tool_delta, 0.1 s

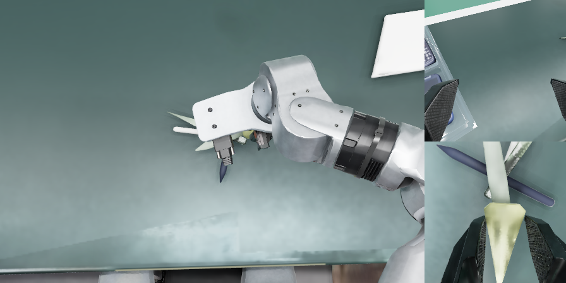R 74 653 116, -10 99 -3, -24 1 97, 32. L -285 527 12, 29 59 76, 94 -1 -35, 82. Camera 707, 3 99 14, 100 -3 0

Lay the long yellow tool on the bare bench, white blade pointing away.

R491509499497502525468 L500500500
